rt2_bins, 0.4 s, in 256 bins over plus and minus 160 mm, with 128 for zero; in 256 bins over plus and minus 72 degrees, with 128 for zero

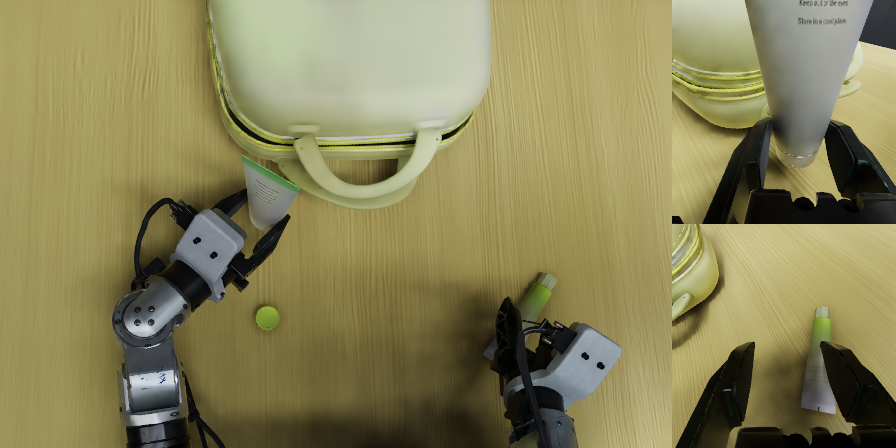R 233 -152 83, 81 -21 -54, -42 -86 -29, 50. L 343 127 79, 72 -68 -16, -68 -73 6, 40. Camera 148 200 841, 23 -18 -96, -1 -98 19

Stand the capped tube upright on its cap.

0 124 118 113 123 139 120 100 136 135 112 131 129 136 255
